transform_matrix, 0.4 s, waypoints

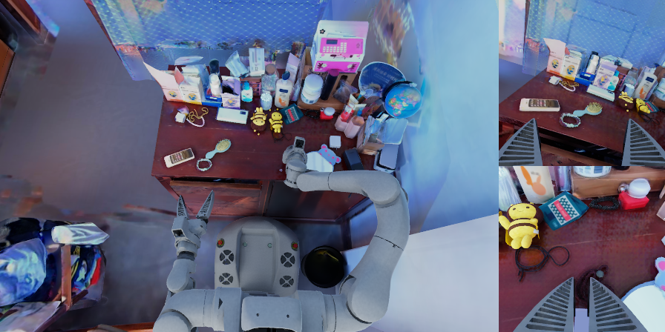R 643 -139 23, 63 -11 -77, -18 -98 0, 18. L 361 264 179, 94 0 -35, 11 -96 27, 119. Camera 77 51 1323, 34 1 -94, 4 -100 0
right matrix: 0.757 -0.176 0.629 0.643 -0.138 -0.984 -0.110 -0.139 0.639 -0.004 -0.769 0.023; gripper: 0.018
left matrix: 0.335 0.106 0.936 0.361 0.291 -0.957 0.004 0.264 0.896 0.271 -0.351 0.179; gripper: 0.119

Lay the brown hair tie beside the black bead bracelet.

right matrix: 0.757 -0.177 0.629 0.645 -0.138 -0.984 -0.111 -0.134 0.639 -0.003 -0.769 0.020; gripper: 0.020
